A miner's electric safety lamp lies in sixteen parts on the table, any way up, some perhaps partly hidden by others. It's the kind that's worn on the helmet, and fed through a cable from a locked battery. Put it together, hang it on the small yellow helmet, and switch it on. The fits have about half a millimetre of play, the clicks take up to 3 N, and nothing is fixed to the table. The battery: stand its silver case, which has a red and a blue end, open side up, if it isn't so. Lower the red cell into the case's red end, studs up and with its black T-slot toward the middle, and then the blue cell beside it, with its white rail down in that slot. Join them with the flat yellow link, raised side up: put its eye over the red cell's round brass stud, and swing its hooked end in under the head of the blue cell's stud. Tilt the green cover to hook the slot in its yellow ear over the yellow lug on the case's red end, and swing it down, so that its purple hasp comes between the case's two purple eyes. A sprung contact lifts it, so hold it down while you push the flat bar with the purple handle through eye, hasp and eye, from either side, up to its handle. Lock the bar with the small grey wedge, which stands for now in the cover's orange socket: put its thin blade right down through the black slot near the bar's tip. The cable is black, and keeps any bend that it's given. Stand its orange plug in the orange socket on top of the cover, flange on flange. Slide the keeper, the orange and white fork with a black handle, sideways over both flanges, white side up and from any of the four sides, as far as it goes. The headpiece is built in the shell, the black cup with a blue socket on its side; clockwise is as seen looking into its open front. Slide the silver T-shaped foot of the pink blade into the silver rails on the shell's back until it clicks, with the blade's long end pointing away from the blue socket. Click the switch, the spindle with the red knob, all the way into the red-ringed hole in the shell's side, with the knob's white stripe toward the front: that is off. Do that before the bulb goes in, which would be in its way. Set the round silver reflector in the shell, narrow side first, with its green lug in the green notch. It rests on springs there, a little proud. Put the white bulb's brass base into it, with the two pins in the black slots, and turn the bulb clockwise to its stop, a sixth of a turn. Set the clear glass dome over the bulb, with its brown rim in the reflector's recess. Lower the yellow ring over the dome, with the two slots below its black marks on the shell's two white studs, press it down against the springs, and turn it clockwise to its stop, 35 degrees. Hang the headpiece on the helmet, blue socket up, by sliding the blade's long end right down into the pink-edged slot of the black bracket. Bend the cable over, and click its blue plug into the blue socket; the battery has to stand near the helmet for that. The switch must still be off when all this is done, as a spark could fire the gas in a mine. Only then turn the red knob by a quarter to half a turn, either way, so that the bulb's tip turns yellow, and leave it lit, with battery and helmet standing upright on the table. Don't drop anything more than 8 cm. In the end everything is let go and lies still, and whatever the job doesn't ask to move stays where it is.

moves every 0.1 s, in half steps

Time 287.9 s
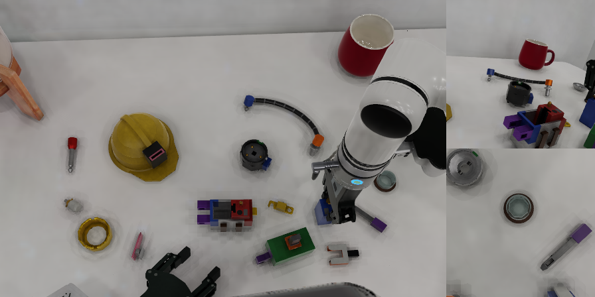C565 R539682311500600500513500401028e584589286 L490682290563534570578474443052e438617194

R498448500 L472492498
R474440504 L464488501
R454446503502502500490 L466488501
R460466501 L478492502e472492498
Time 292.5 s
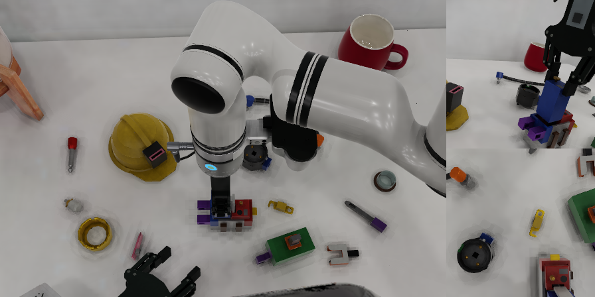C565 R497669310500600500501500400028e544581290 L483680289563534570578474443052e429614194

R502508502
R502510502e502494504
R500500500
R500500500500500500490
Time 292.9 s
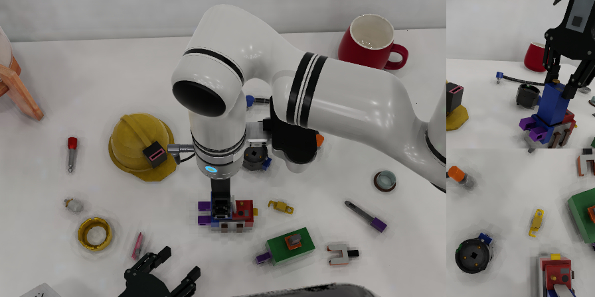C565 R497670310500600500502500400028e544580291 L483680289563534570578474443052e429614194

R496498500
hold
hold
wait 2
R500500502500500504490
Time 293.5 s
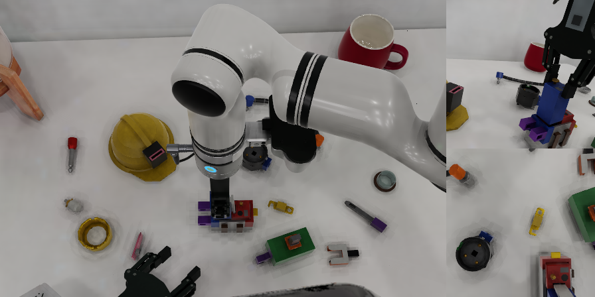C565 R496670309499600500502500400028e545580291 L483680289563534570578474443052e429614194

R502502502502500506490
R506502504502502506490
R506502502501500508490
R504500504
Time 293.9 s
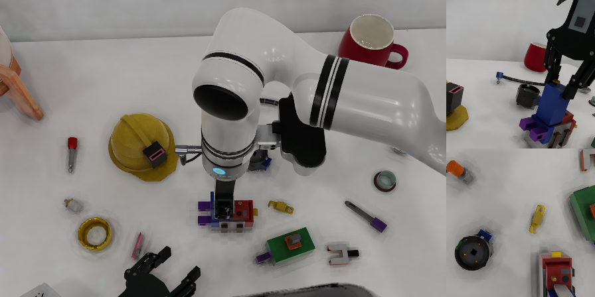C565 R497670309495600500502500400028e549581292 L483680289563534570578474443052e429614194

R504500504
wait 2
R500502500
R500504500
R500506502
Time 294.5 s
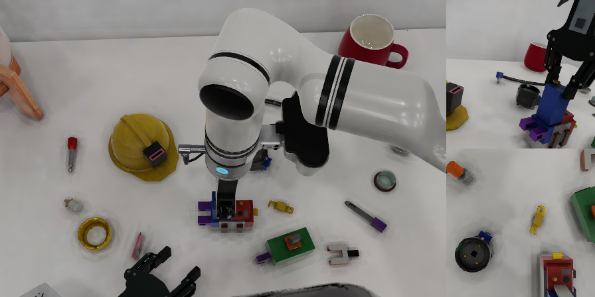C565 R497671310494600500502501400028e550582292 L483680289563534570578474443052e429614194

R500508502
R500512500
R500514498
R500514498
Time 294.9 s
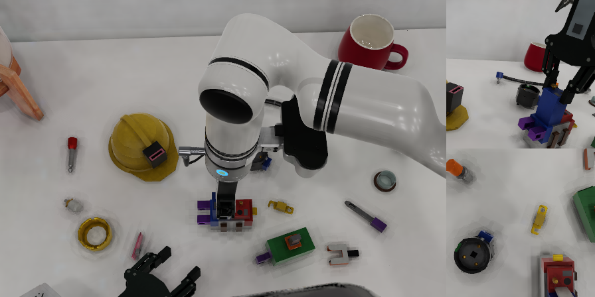C565 R497673310494600501502501400028e550583291 L483680289563534570578474443052e429614194

R500514498
R500516500
R500514498
R500514498
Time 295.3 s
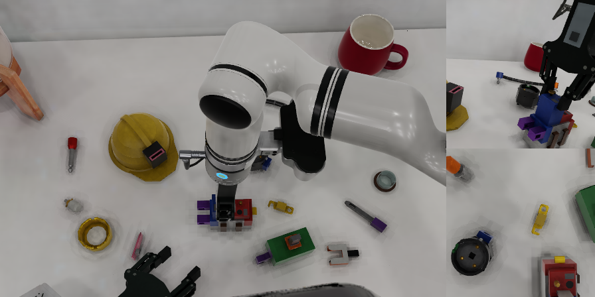C565 R497675310494600501502501400028e550584291 L483680289563534570578474443052e429614194

R502516498
R502514498
R502514498e496496500
R502516498e494496500
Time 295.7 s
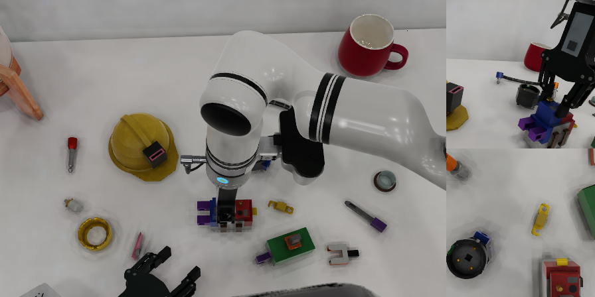C565 R497678310494600501502501400028e549584290 L483680289563534570578474443052e429614194

R500510500
R500512502
R500516500
R500512498
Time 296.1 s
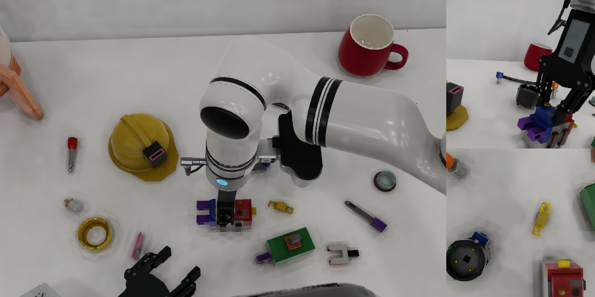C565 R497680310494600501502501400028e549585290 L483680289563534570578474443052e429614194

R502510498
R502508498
R502506500
R502504500
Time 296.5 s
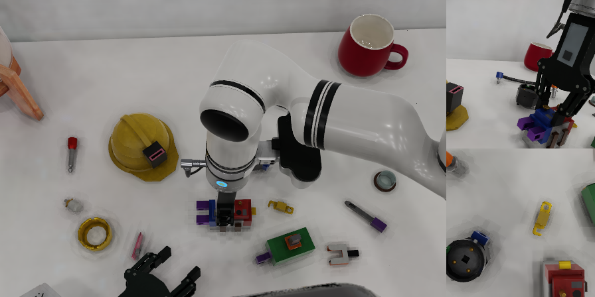C565 R497681310494600501502501400028e548585290 L483680289563534570578474443052e429614194

hold
hold
hold
R502502498500500498517
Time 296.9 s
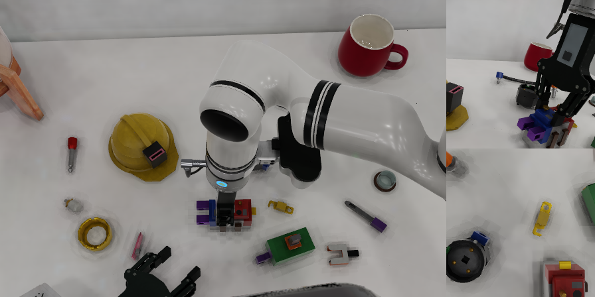C565 R497682310494600501502501400029e548585290 L483680289563534570578474443052e429614194

R502502498500500498517
R500500498500500500512
hold
hold
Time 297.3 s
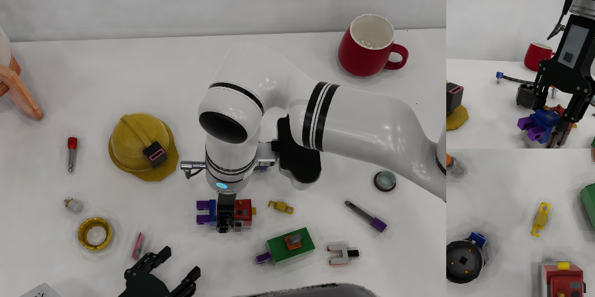C565 R497682309494600500502501400043e548585290 L483680289563534570578474443052e429614194

hold
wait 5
R500474502
R500448502
R509432507500504500486
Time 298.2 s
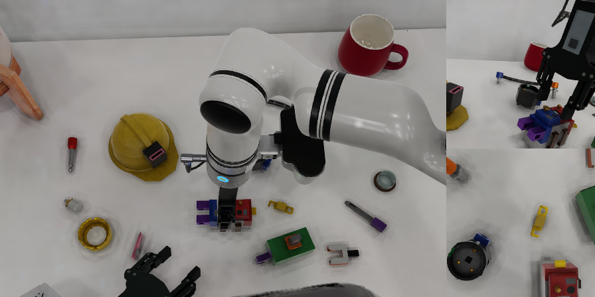C565 R498675310495600500501500400041e550582291 L483680289563534570578474443052e429614194

R517428511500510500486
R538444521500522498491
R552464526500530496500
R554504524500530494500
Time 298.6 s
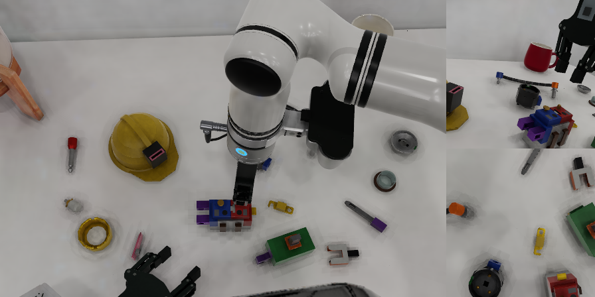C565 R505667314497600501484501401030e556578294 L483680289563534570578474443052e429614194

R541530517500522496500
R531538512498518498500
R523530506498514498500
R514526505500510498500
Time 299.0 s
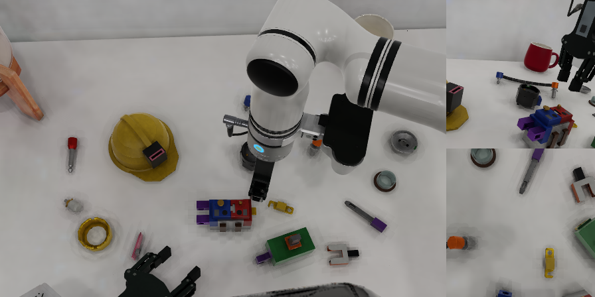C565 R512673317499600501472501404030e559581293 L483680289563534570578474443052e429614194

R508524501
R506522500498504500500
R506518500
R504516500500504500500
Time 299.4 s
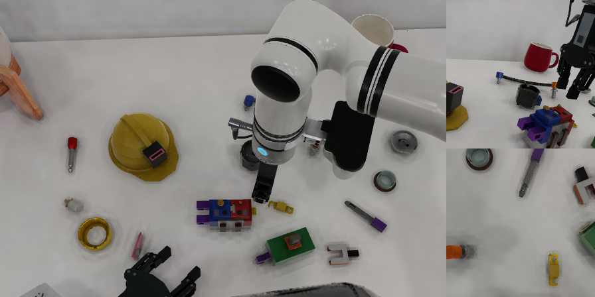C565 R513676317499600501469501405030e559583292 L483680289563534570578474443052e429614194

R504514502
R504514500500504500500
R504514500
R502510498
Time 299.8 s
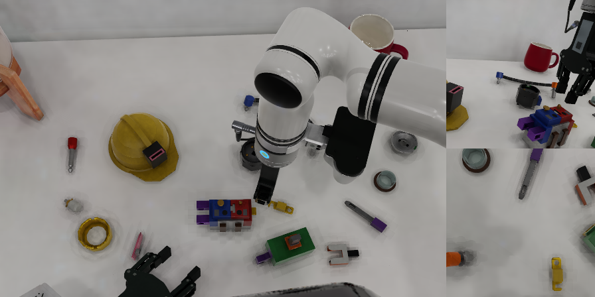C565 R514679318499600501467501406030e559584292 L483680289563534570578474443052e429614194

R500504500
hold
hold
R496500498
R496500498
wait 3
R502504498
R506508496
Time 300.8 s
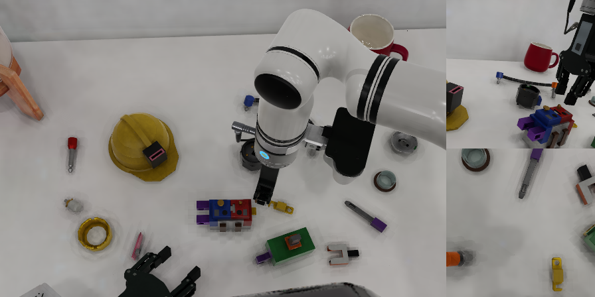C565 R514680317499600501467501405030e559584292 L483680289563534570578474443052e429614194

R510512495
R512512497
R514512499
R512510499
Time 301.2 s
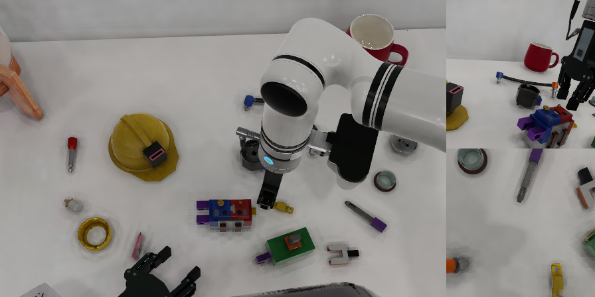C565 R516682317499600501467501406030e561586291 L483680289563534570578474443052e429614194

R512510499
R512512497
R514512497
R514510497
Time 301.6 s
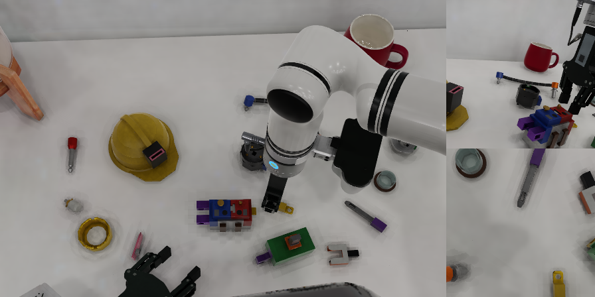C565 R517684316499600501467501405030e562587291 L483680289563534570578474443052e429614194

R512510499
R512510499
R512512499
R514514497
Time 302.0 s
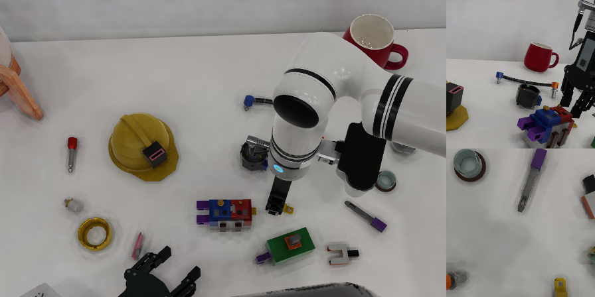C565 R519686316499600501467501406030e563588290 L483680289563534570578474443052e429614194

R512512497
R510512497
R508514499
R508514497
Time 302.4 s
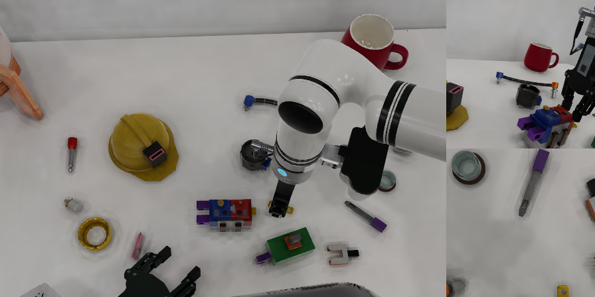C565 R520688315499600501467501405030e564589290 L483680289563534570578474443052e429614194

R506514498
R506516498
R506514498
R504514498
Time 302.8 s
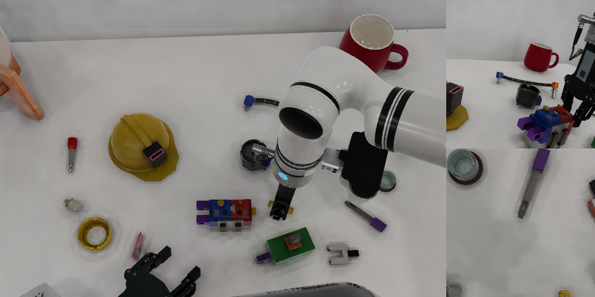C565 R521690315499600501467501406030e564590289 L483680289563534570578474443052e429614194

R504516500
R504516498
R504510498
R502504498
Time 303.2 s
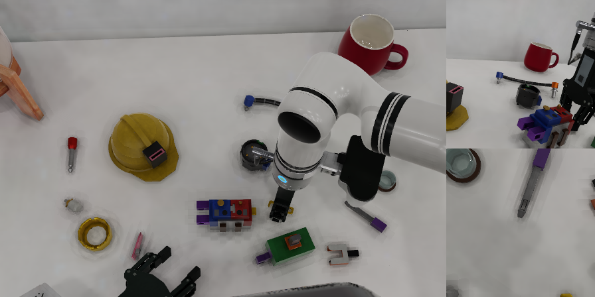C565 R521692315499600501467501406030e563591289 L483680289563534570578474443052e429614194

R504502500498500498470
R504502500498500498470
R500500500500502500483
R500500498500500500490
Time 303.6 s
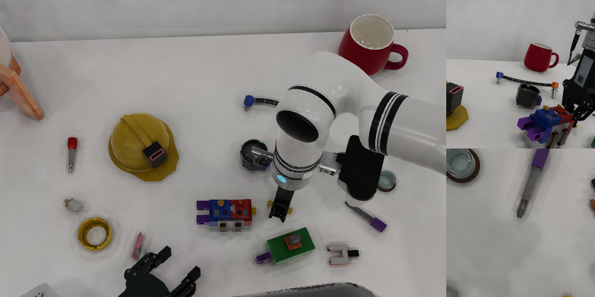C565 R521693315499600501467500406011e563591289 L483680289563534570578474443052e429614194

R504500500500500500490
R504500502500500498490
hold
hold
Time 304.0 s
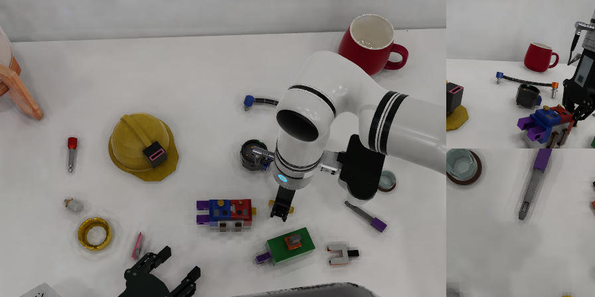C565 R521693315500600501467501406011e563591289 L483680289563534570578474443052e429614194

hold
hold
R498474498
R498446500
R490424505500502502490
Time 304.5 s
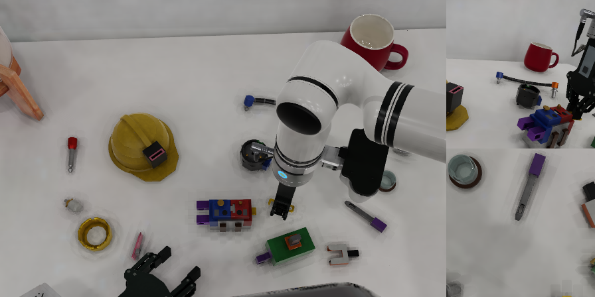C565 R521686314500600500467500406011e564588290 L483680289563534570578474443052e429614194

R484418505
R464410503502506500490
R450402502502508500490
R434432499500508502490
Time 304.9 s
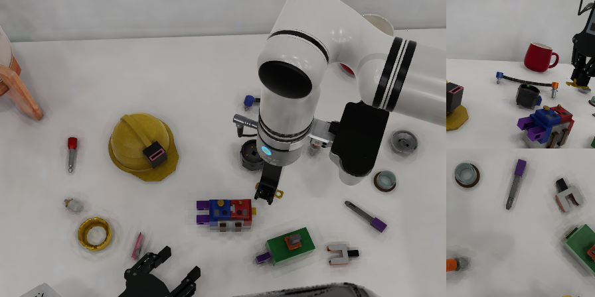C565 R513669314500600500462500407011e560580293 L483680289563534570578474443052e429614194

R432464499500510500490
R437484493500508500490
R453508493500504500490
R474526498
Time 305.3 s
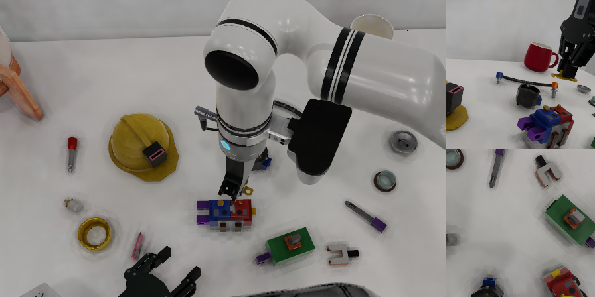C565 R503667314500600500458500409011e550578293 L483680289563534570578474443052e429614194

R484532499500504500490
R488524499
R492520499
R496518500
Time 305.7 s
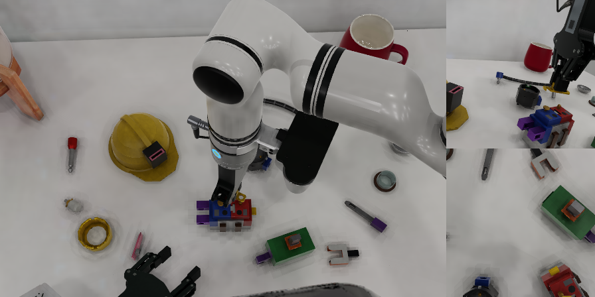C565 R501672313500600500457500410011e547580291 L483680289563534570578474443052e429614194

R498516502
R500516500
R500518500
R500518500
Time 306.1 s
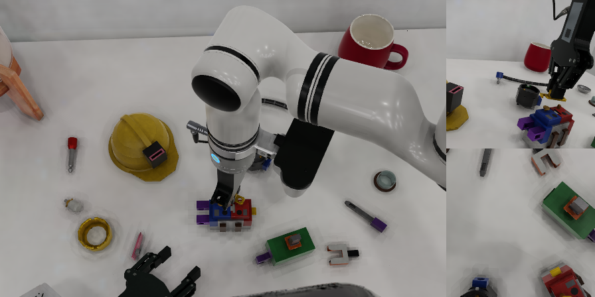C565 R500675313500600500457500410011e546581291 L483680289563534570578474443052e429614194

R500512502
R500504500
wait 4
R502504502
R502504502
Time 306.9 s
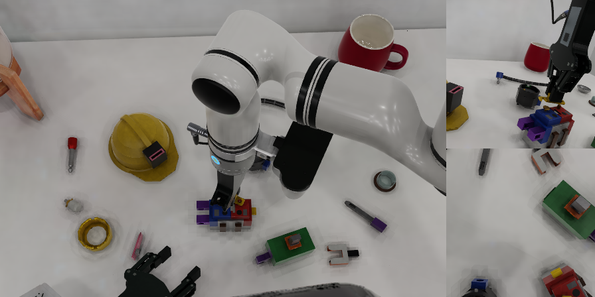C565 R500676313500600500456500410011e546582290 L483680289563534570578474443052e429614194

R502504502
hold
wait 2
R498502500
hold
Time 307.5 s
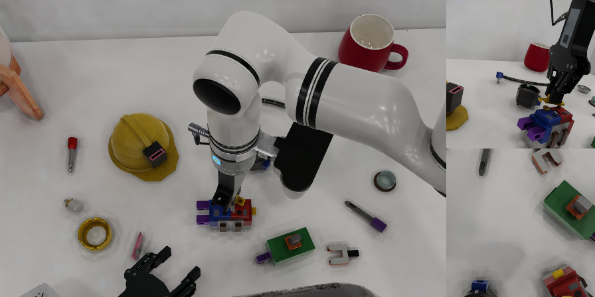C565 R501677314500600500456500410011e546582290 L483680289563534570578474443052e429614194

R498504500
R498504500
R500504500
R500504500
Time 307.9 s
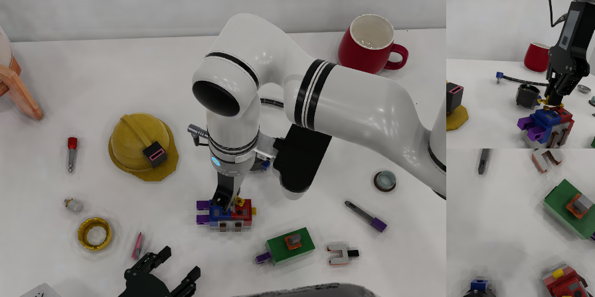C565 R500677314500600500456500410011e546582290 L483680289563534570578474443052e429614194

R500506500
R500506500e494492502
R500506500e494492502
R498502502
